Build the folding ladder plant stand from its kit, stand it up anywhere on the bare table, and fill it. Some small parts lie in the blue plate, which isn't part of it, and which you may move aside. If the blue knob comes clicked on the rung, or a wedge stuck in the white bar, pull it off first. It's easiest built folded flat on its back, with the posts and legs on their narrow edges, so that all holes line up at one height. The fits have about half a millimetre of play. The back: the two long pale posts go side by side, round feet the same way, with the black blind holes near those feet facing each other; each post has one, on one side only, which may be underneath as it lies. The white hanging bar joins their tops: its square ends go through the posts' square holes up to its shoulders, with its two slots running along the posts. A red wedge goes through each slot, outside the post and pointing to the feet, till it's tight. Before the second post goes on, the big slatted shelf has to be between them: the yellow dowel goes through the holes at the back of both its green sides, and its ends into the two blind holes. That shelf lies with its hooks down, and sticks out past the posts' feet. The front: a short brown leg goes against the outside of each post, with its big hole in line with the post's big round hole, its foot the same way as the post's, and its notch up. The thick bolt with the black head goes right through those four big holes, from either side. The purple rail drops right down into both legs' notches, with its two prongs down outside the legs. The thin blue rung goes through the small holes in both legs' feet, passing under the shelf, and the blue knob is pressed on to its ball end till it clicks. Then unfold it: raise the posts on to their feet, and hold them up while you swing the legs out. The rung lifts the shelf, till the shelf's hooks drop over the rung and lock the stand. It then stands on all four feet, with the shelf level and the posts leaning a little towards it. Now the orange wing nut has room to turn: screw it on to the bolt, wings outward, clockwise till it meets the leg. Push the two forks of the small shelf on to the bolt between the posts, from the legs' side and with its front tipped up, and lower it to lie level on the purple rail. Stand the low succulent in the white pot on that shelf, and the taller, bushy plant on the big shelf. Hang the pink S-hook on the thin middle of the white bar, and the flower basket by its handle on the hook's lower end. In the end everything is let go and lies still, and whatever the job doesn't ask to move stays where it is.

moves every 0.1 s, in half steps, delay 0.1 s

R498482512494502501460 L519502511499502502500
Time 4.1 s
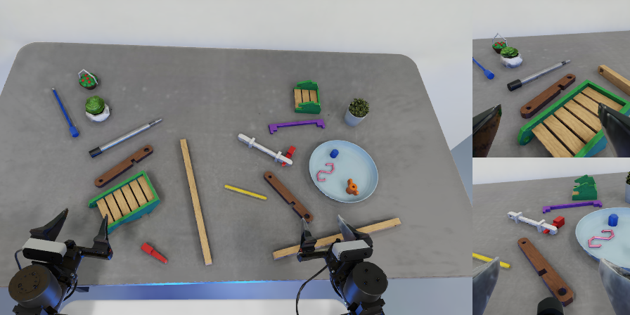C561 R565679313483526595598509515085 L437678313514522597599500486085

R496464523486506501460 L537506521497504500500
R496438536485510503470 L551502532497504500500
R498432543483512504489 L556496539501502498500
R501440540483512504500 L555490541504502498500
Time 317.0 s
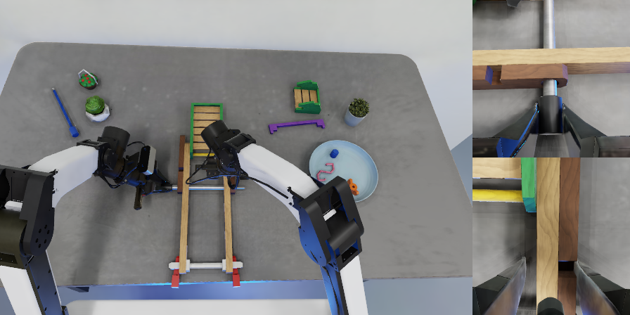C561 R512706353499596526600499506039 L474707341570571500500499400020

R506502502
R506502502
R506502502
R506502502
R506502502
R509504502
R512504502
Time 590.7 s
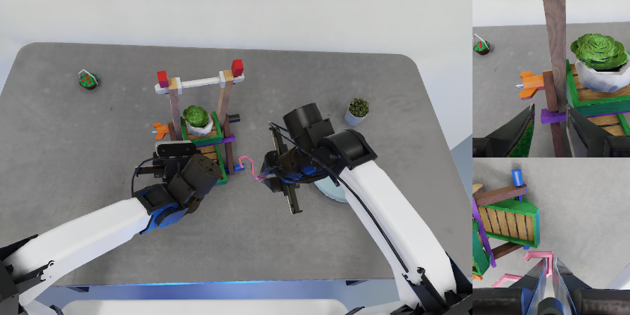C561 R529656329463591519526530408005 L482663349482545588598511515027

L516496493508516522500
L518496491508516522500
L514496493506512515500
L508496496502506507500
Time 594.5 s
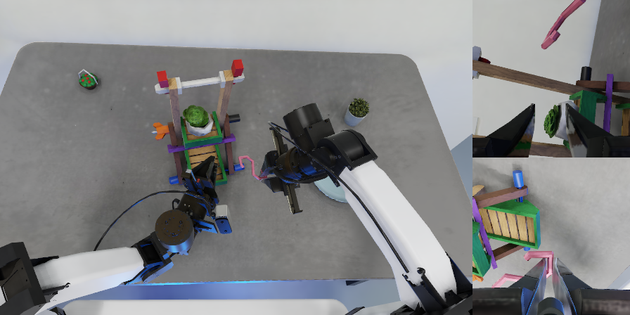C561 R529656329463591520526530408005 L503654337535502594517598492027

L527498483515526536500
L527500483513526537500
L527498483513524537500
L527498483515524536500
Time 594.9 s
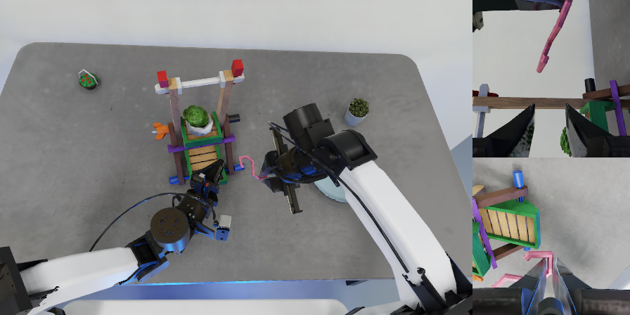C561 R529656329463591520526530408005 L507653334547503588495600500027

L527498483513524534500
L524496486511524530500
L520498488509518523500
L519500490509516521500
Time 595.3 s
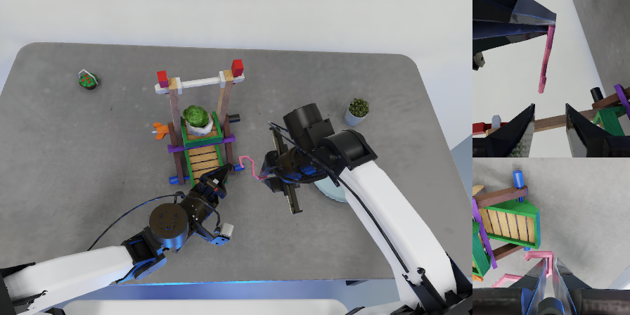C561 R529656329463591520526530408005 L511651332557506582476597509027

L517498489508518522500
L517496489507516519500
L515498489507514516500
L513502490504512514500
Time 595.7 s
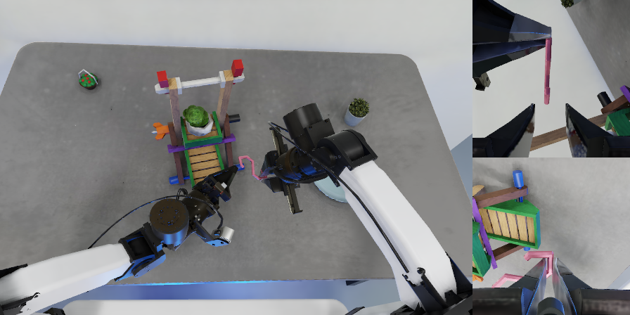C561 R529656329463591520526530408005 L513651331562510578465592516027

L511500493504510508500
L507498495500506503500
L505500497
L505500497
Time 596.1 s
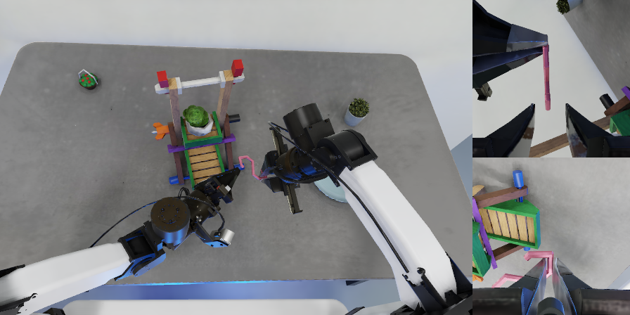C561 R529656329463591520526530408005 L514651330564511576461590519027

L505500497
L505500497
L505500497
L504498495
L503500497
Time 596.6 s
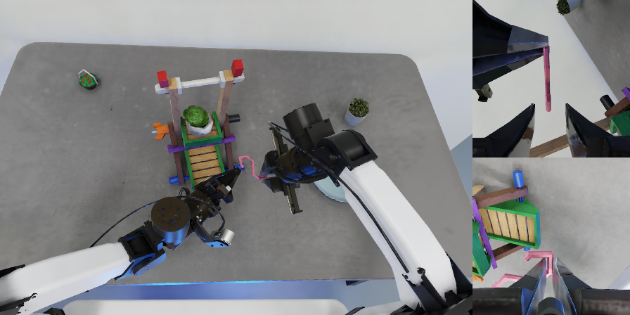C561 R529656329463591520526530408005 L514651330565512576461590519027

hold
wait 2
L513500513
L522500524
L519500524
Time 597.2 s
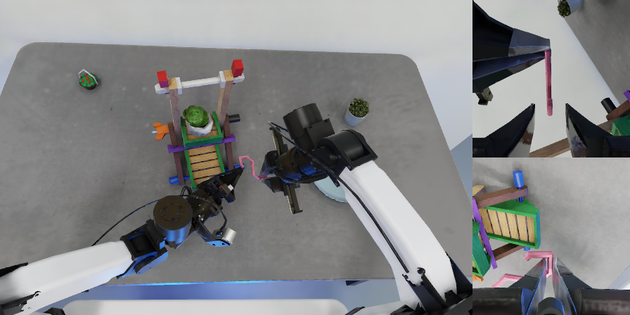C561 R529656329463591520526530408005 L516651331565512575461590519027

L516500521
L514500517501500498500
L513500516
L511498515
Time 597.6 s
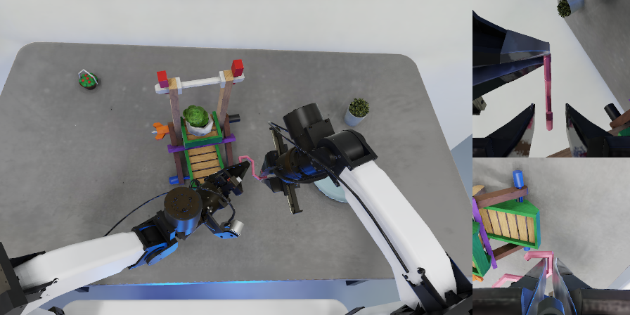C561 R529656329463591520526530408005 L519652335565512575461590519027

L505498509
L505498509
L508498512
L510500513
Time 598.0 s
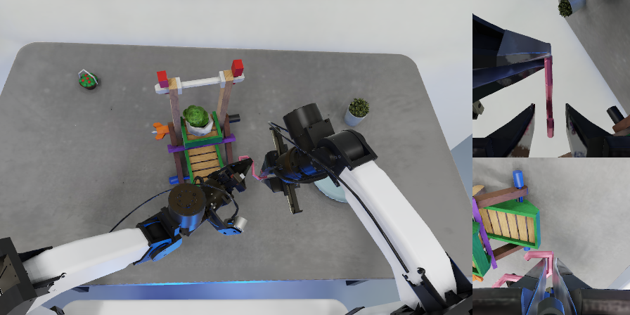C561 R529656329463591520526530408005 L521652337565512575462590519027

L506500508
L503498505
hold
L499500502501500498473
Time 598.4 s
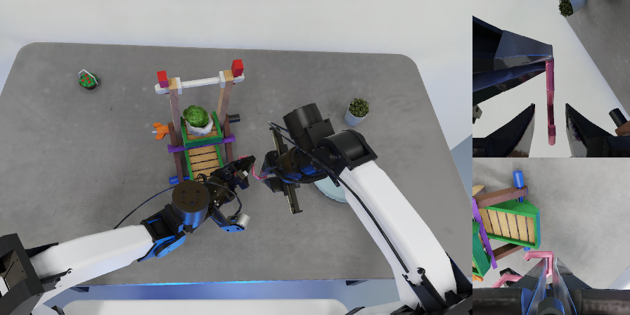C561 R529656329463591520526530408005 L522652338565512575462590519027

L499500502501500498473
L499500502501500498486
hold
hold
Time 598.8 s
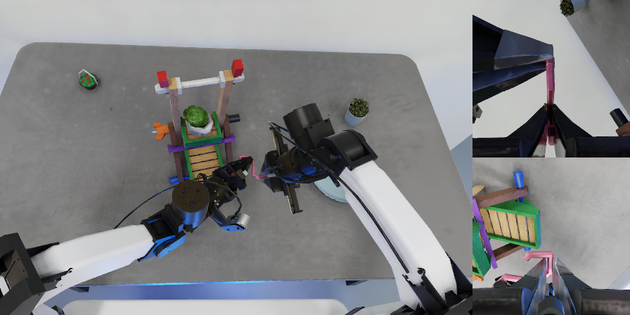C561 R529656329463591520526531408005 L522652338565511575462590520005

hold
hold
hold
hold
hold
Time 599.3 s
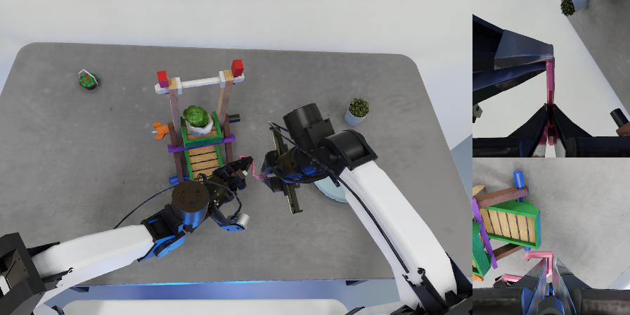C561 R529656329463591520526531408004 L522652338565510575463591520005

R500500500499500502514
R500500500499500502513
R500500500500500500510
hold
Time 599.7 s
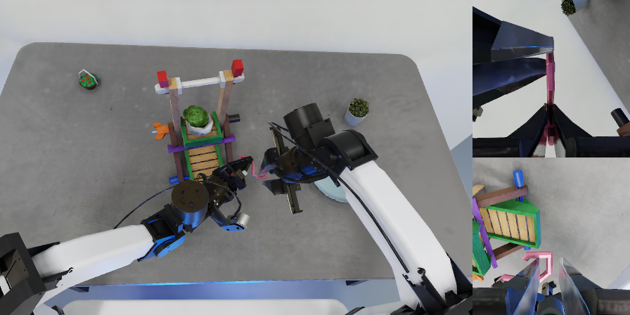C561 R529656329463591520526530408016 L522651338565510575463591520005

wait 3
R508484496
R515466494
R521452491
R523450485
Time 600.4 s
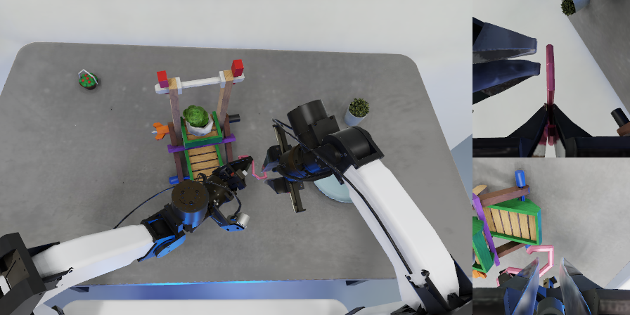C561 R530652329463591520525531408016 L522651338565510575463591520005

R531478503499494494540 L496498502499498494496
R539506522503490490540 L495496503499498486496
R546526541506486484540 L492488506496494476496
R551530548508482481532 L491484508496494471496
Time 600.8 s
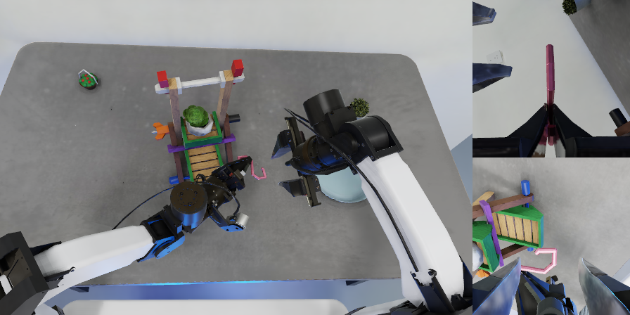C561 R536649331466592520529531409055 L522652338565508575466592519005

R551530551508482481520 L488482508496494471496
R553528552511482481507 L487482510496492471496
R554528553511480481500 L487482510497492469496
R555528556511480481500 L488482508497492469496
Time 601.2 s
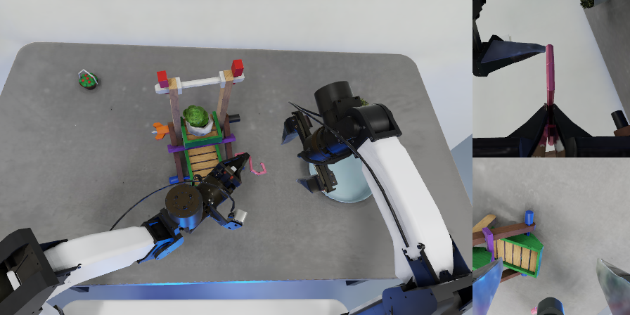C561 R546654339474594522541531414080 L520650340563500577481597516005

R536520538509486486500 L491486505498494477496
R536518538509486486500 L489484507498494477496
R545522546508484484500 L489486507496494473496
R556530557510482479500 L486486507496494471496
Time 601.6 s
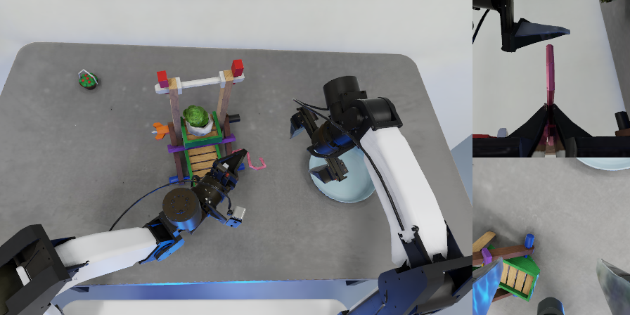C561 R553658346481595524552531420080 L519648341560492579494599514005

R539520541507488485500 L489488507497494479496
R536518541509486486500 L489486507498494477496
R544522547510484485500 L486486507496494473496
R556530557511482481500 L486484507497492469496
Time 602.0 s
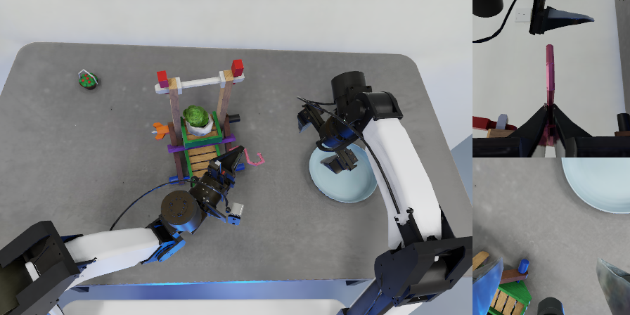C561 R561663354488596527561529426080 L517646342556486581507599513005

R539520541509488486500 L489488504498494477496
R538518542509488486500 L491488505497494479496
R545522548508484484500 L488486505496494473496
R558530559510482479500 L486486507494494469496
